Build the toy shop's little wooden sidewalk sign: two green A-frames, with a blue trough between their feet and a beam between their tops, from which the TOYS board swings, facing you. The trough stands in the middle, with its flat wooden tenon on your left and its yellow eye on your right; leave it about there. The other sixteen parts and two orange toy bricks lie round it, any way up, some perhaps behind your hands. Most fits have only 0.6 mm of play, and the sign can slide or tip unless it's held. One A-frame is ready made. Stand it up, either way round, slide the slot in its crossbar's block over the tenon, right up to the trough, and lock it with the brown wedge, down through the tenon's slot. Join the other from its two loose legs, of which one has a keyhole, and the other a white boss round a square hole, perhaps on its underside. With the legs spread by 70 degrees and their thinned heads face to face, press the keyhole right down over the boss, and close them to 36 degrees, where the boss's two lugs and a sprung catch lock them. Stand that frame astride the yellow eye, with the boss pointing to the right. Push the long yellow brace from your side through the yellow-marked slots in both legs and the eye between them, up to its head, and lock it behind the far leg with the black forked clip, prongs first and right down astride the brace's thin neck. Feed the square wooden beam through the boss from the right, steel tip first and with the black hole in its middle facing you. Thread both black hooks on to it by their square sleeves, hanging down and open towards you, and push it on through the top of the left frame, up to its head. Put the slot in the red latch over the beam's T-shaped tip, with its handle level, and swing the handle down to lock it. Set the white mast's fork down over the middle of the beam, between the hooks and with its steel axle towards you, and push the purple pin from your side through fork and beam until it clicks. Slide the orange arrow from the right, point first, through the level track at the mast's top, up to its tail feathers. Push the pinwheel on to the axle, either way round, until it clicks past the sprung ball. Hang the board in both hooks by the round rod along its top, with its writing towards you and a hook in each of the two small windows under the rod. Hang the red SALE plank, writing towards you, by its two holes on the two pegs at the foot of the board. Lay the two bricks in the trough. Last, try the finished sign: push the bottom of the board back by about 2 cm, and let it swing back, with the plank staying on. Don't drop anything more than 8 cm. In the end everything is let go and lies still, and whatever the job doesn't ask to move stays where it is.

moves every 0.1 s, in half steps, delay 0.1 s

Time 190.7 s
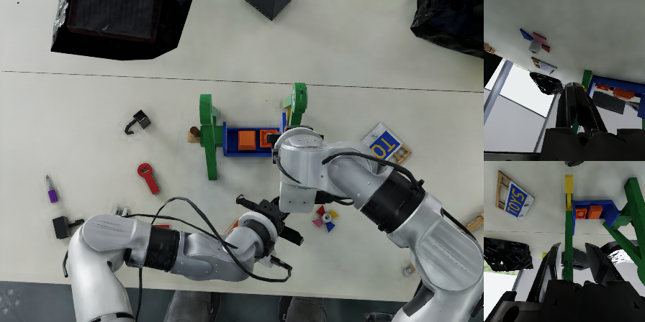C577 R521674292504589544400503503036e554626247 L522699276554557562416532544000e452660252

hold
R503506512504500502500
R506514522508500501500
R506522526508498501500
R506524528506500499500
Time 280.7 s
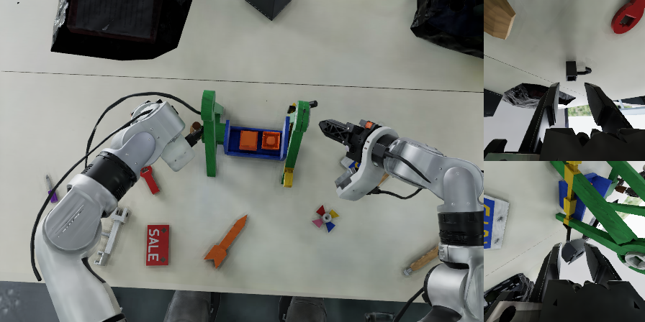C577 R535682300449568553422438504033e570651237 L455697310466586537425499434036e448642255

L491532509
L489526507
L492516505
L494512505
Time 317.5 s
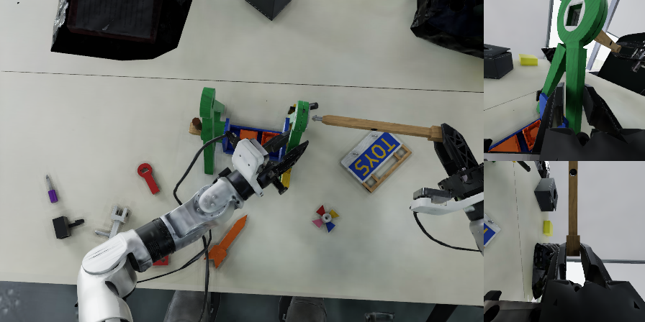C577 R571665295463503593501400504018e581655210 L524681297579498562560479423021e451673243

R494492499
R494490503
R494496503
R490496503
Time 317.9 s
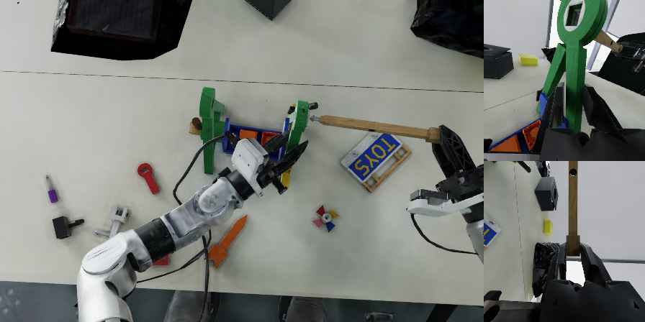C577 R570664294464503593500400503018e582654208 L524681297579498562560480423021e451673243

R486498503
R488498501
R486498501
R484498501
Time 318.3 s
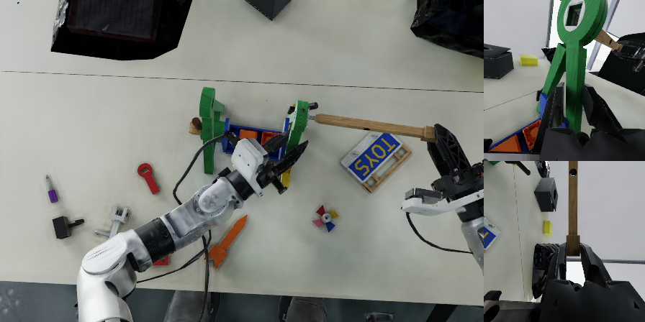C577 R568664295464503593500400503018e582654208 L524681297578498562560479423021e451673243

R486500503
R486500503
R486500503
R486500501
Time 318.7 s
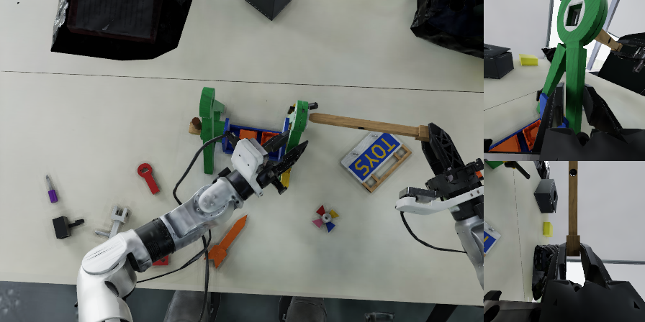C577 R566664295464503593500400503018e581655207 L524681297578498562560479423021e451673243

R486500501
R484500501
R486500503
R492500503
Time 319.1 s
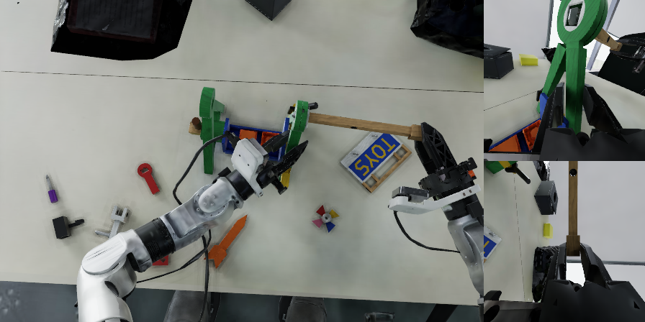C577 R563664295464503593500400503018e581655207 L524681297578498562560479423021e451673243

hold
hold
hold
R492498501
R488498501500498500490
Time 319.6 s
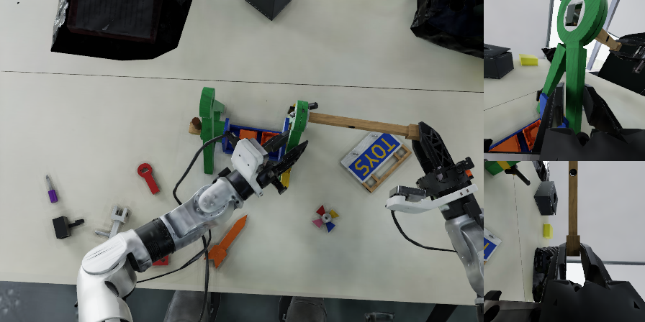C577 R563664295464503593500400503018e581656207 L524681297578498562560479423021e451673243

R488498501
R486500501
R482500502
R484500501
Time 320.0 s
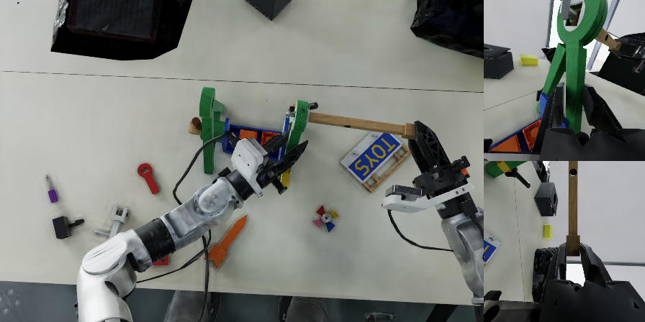C577 R561664296464503593500400504018e581656207 L524681297578498562560479423021e451673243

R484500501
R482500502
R484500501
R482500502
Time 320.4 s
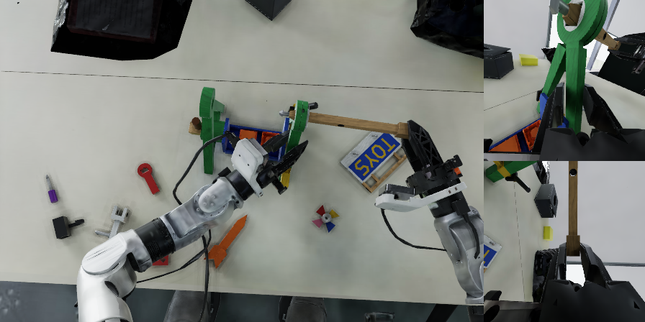C577 R559664296464503593500400504018e581657208 L524681297578498562560479423021e451673243

R482500502
R484498501
R482500502
R480500502
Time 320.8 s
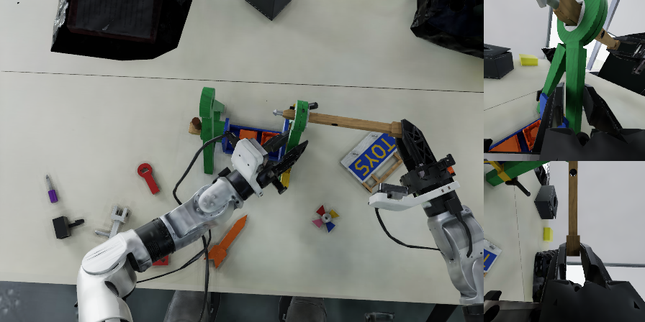C577 R556664296464503593500400504018e581658208 L524681297578498562560479423021e451673243

R482500502
R484498501
R482498502
R484500501
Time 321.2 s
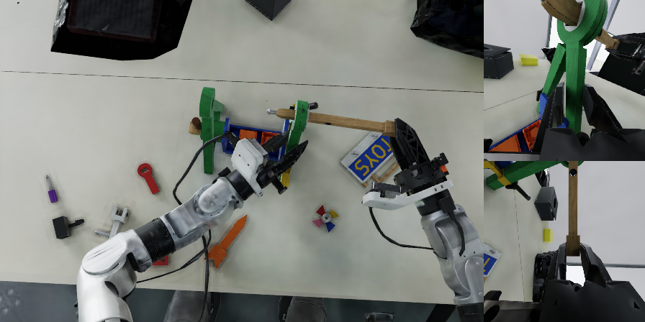C577 R554664297464503593500400504018e580658208 L524681297578498562560479423021e451673243

R482500500
R480500502
R482498502
R482500502
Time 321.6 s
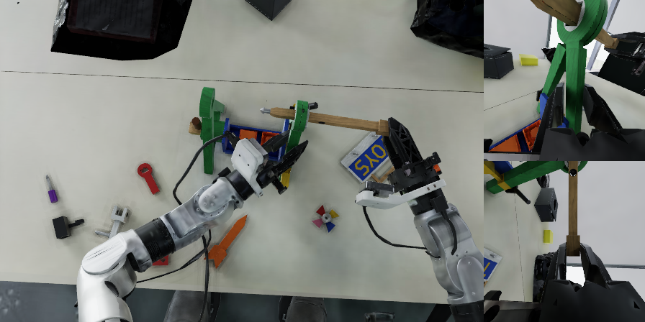C577 R551664297464503593501400504018e580659209 L524681297578498562560479423021e451673243

R482500500
R482500500
R482498502
R480498502
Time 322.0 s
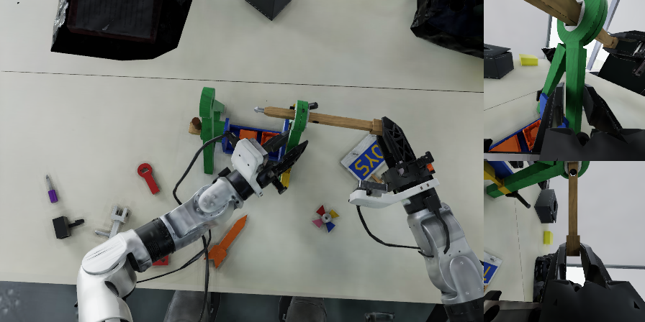C577 R549664297464503593501400504018e579660209 L524681297578498562560479423021e451673243

R484498501
R490498499
R494498499
R494498499
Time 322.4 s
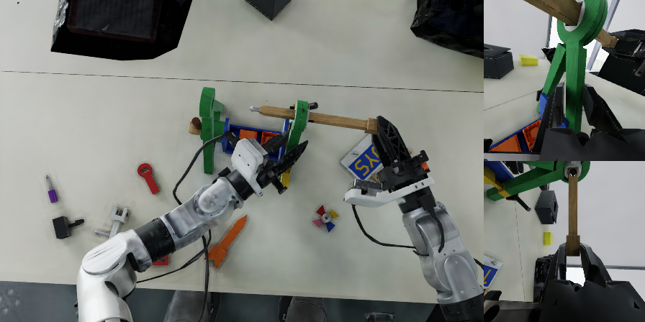C577 R548664297464503593501400504018e579661210 L524681297578498562560479423021e451673243

R494498499
R494498499
R496498498
hold
hold
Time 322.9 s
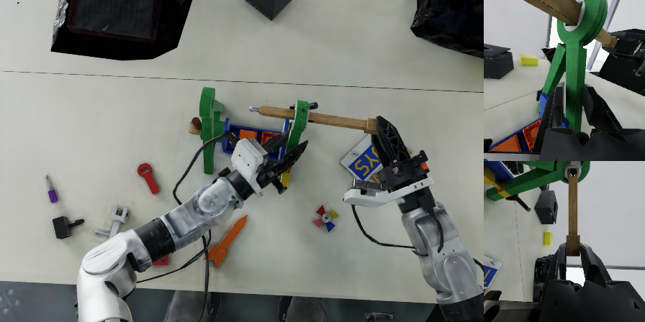C577 R548664297464503593500400504018e579661210 L524681297578498562560479423021e451673243

L500500500500500498516
L500500500500500498516
L500500500500500500514
L500504500
L502504500
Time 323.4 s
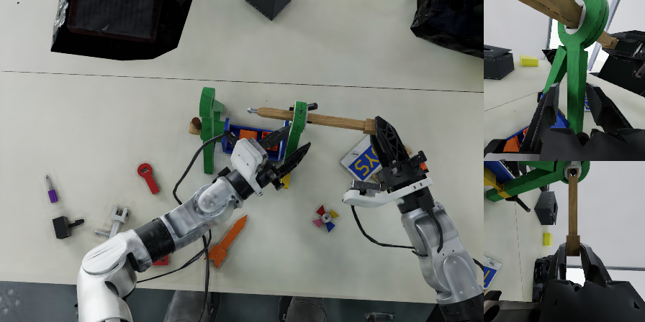C577 R547664297464503593500400503018e579661210 L524681297578497562560479423035e451673243

hold
hold
hold
hold
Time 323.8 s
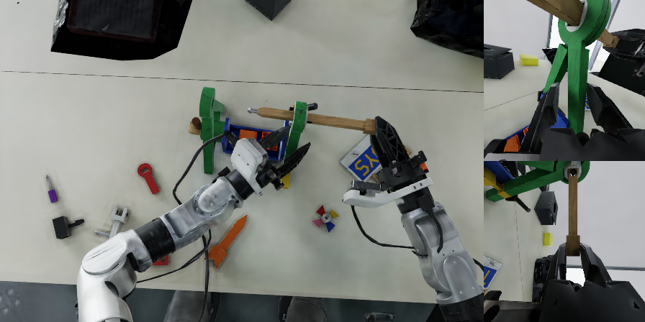C577 R547664297464503593500400503018e579661210 L524681297578497562561479423036e450673243

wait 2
L485502487
L468502475
L456500462
L458496459
L462496459
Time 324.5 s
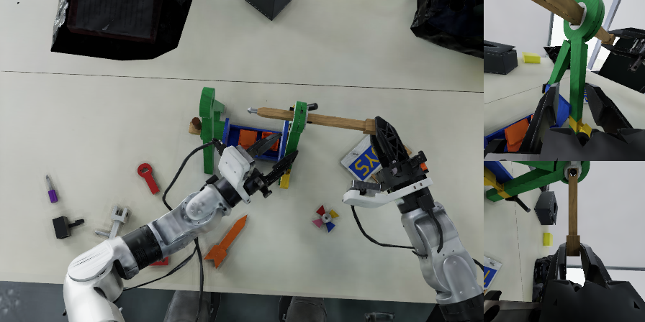C577 R547664297464503593500400503018e579661210 L518683294578499563561479424036e445673240

L460496459
L449502468496494496500
L438506477487488493500
L421510489477478490500
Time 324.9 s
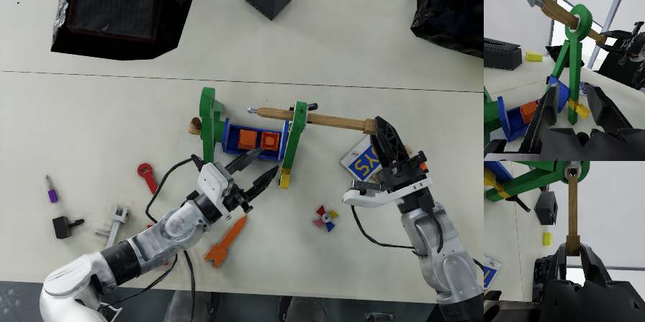C577 R547664297464503593500400503018e579661210 L510684288577500564562478425036e437671234

L405512498471470488500
L395514497469466491500
L391514495469466495500
L381512492470464505500
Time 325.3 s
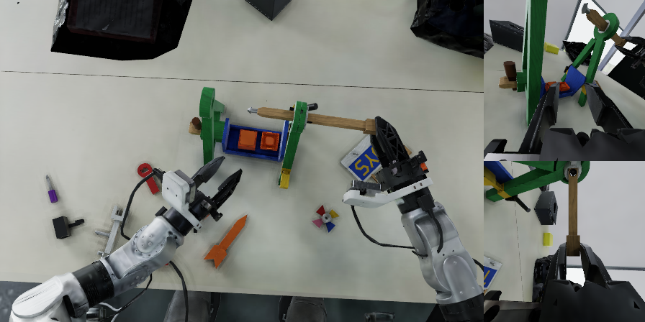C577 R547664297464503593500400503018e579661210 L493688286565509575573464442036e429666227

L373512493469462511500e456430452
L368516485470460519500e462420455
L368518483470460523500
L371518467468464529500
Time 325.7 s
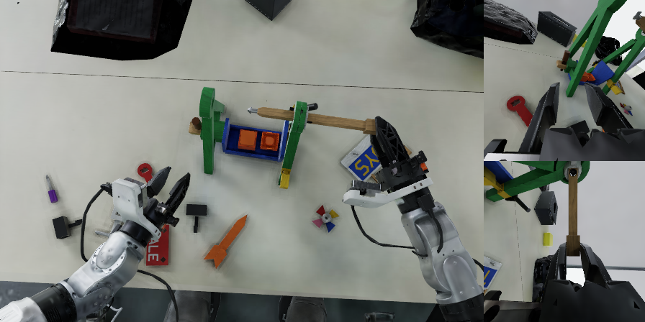C577 R547664297464503593500400503018e579661210 L470692284544530584587462468036e422654219

L373520451466466527500
L378518434466466529500
L381516426467468531500
L379516424467464533500
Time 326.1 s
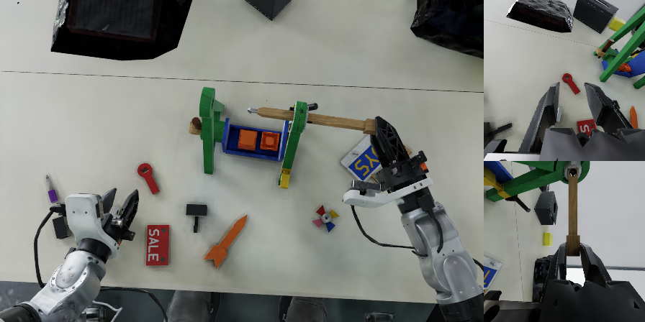C577 R547664297464503593500400503018e579661210 L447694275519553582597476492036e421635217

L373516425467458533500
L379522430470452527500
L384528434472450521500
L413526449479462514500
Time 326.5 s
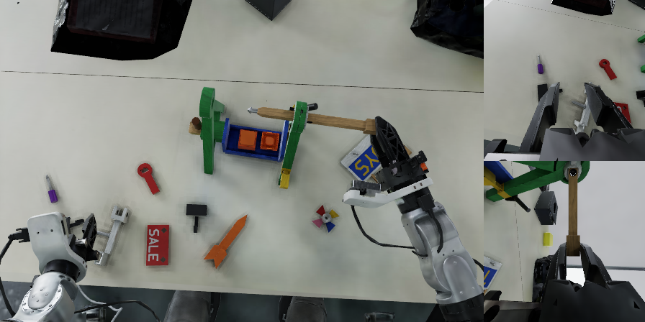C577 R547664297464503593500400503018e579661210 L429696264492567574598492517036e425624220

L436518461483474514500
L462510473489488511500
L470508481491494509500
L477506484493496507500
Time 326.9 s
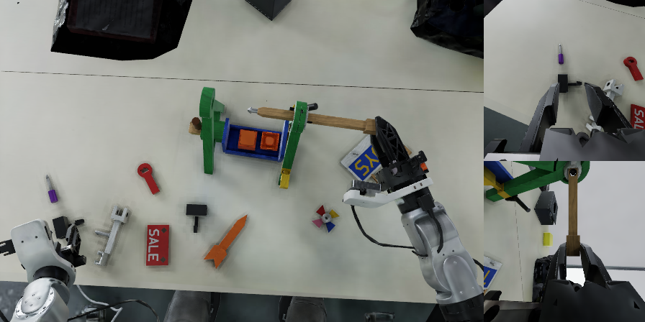C577 R547664297464503593500400503018e579661210 L422698260481571568595496530036e425624220

L479504484495496507500
L482506481493496507500
L482506483495498507500
L487502491496498504500
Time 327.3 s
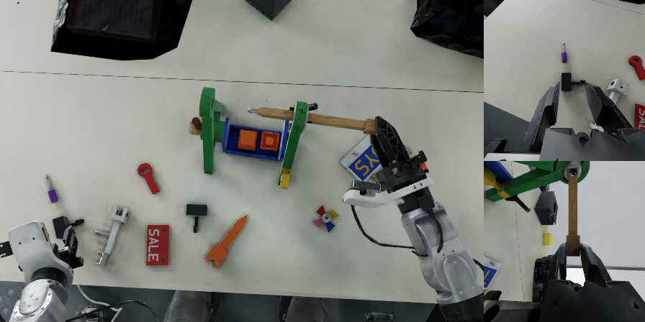C577 R547664297464503593500400503018e579661210 L421699259480572566595498531036e425623219

L492502495
L496500496
hold
hold
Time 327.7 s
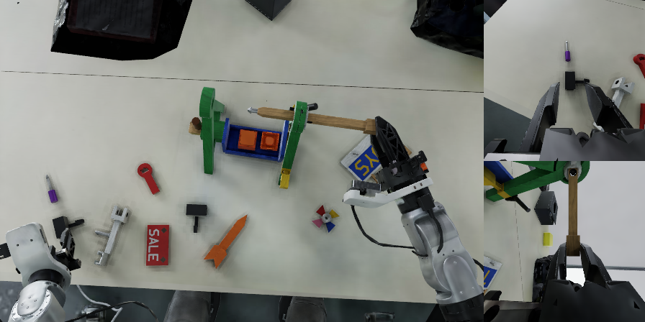C577 R547664297464503593500400503018e579661210 L419699258478572565595500532036e425623219

hold
hold
L495512508
L491524515
L490532519
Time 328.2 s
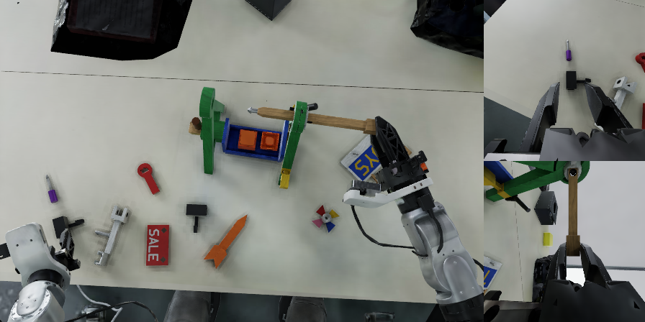C577 R547664297464503593500400503018e579661210 L419700258478573565595500532036e425624219

L492528519
L495524516
L499514512
L501510510
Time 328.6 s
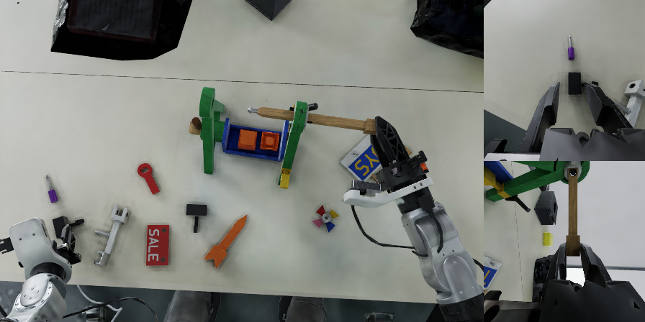C577 R547664297464503593500400503018e579661210 L417705261478573565595500533036e422630218

L501510512
L501514514
L499514512
L499512512
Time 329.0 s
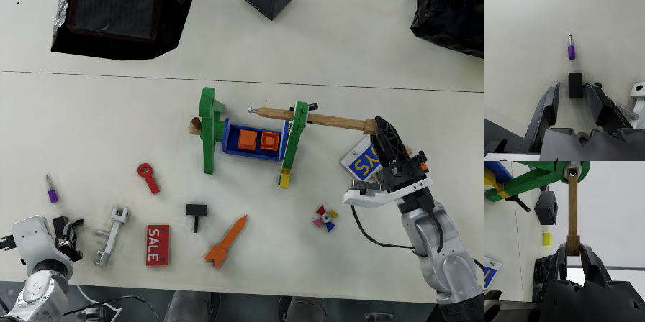C577 R547664297464503593500400503018e579661210 L417708262478573565595500532036e421632217

L501508510
L503504510
L503500508
L505498508
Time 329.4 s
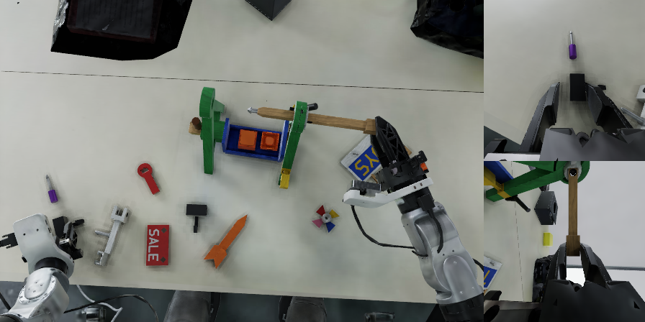C577 R547664297464503593500400503018e579661210 L416709262478573564595500532036e421634217

L505498506
L505498506
L504498504
L502498502
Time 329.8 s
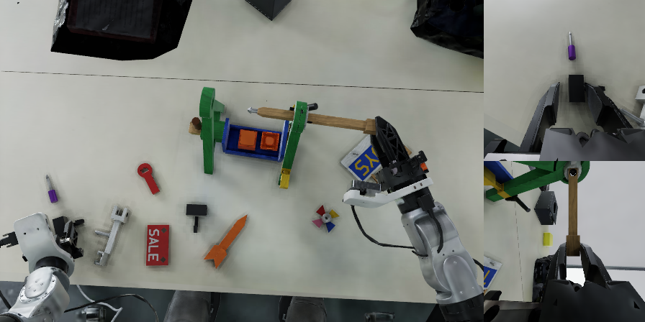C577 R547664297464503593500400503018e579661210 L417709263478573565595500532036e421634217

L502498502502500502463
L502500502502500502463
L500500500500500500477
L500500500500500500481
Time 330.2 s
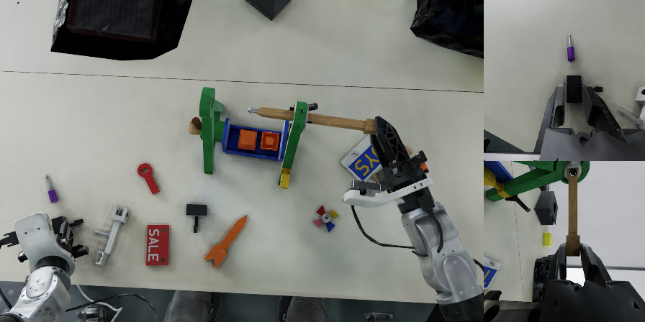C577 R547664297464503593500400503018e579661210 L417709263477572566595501532019e421635217

L500500498498500500481
L498500498500500500481
hold
hold
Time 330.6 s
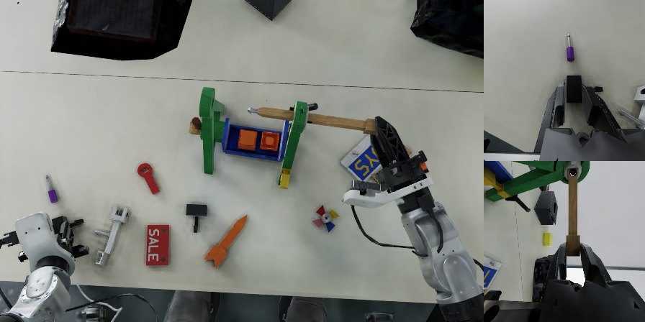C577 R547664297464503593500400503018e579661210 L417709263478572566595500531019e421635217

hold
hold
L501472494
L505444488
L533446507507510493490
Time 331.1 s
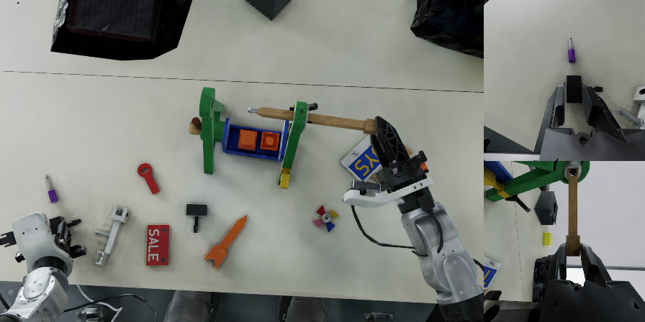C577 R547664297464503593500400503018e579661210 L416706263477572566595502531019e421633217

L560470525513520485490
L589486548520534480490
L610482567528544479490
L625472573532552479490
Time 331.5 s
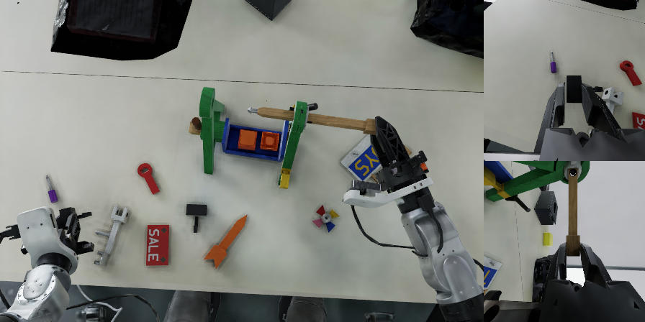C577 R547664297464503593500400503018e579661210 L426700268491567574598492519019e423629218

L625458571537554483490
L628446561541558486490
L629440551543558488490
L626432537546558494490
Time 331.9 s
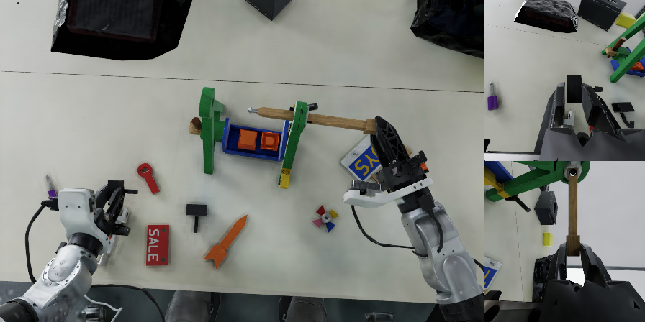C577 R547664297464503593500400503018e579661210 L448694280523549584597480485019e421637218

L621428528546558498490
L615428512547558504490
L609430503547556508490
L600434493549554514490
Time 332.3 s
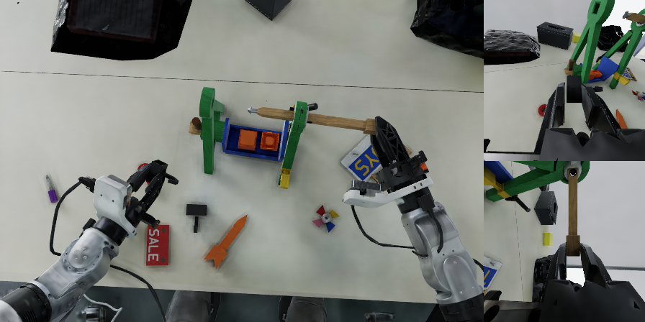C577 R547664297464503593500400503018e579661210 L467683284552527581586487450019e420644219

L593436488552552518490
L581444485556546521490
L575448483558542523490
L563452486560536525490
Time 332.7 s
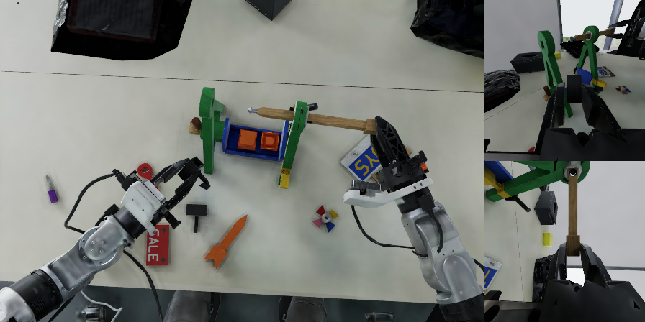C577 R547664297464503593500400503018e579661210 L482674283572511568567513427019e421648222

L557454491563532527490
L548458496565524526490
L542460500568520524490
L535460507570514522490
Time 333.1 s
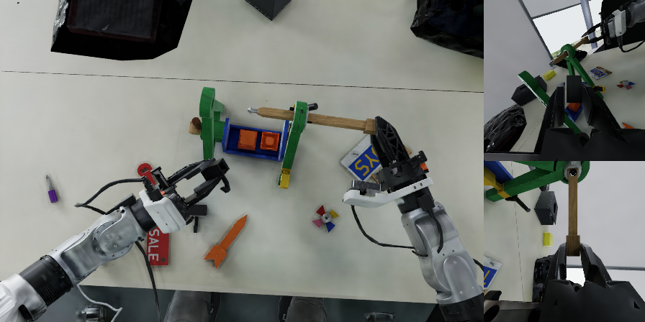C577 R547664297464503593500400503018e579661210 L492668282583502556548548427019e423652226

L531460513572510520490
L528462518574506520490
L524464520574502520490
L522472524570498524490
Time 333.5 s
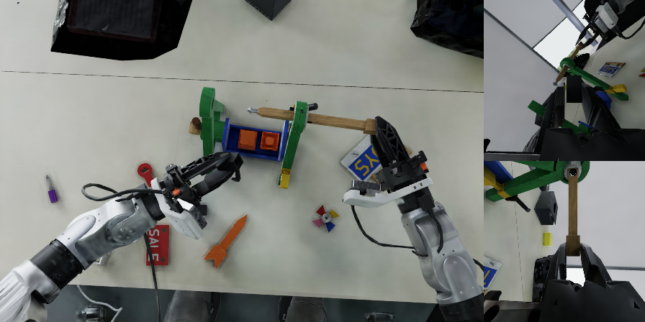C577 R547664297464503593500400503018e579661210 L497664284587493550535579450019e426656230

L523478528569494528490e520522522
L516486541561486535490e516514519
L506488550556478541490
L493488561542472541490
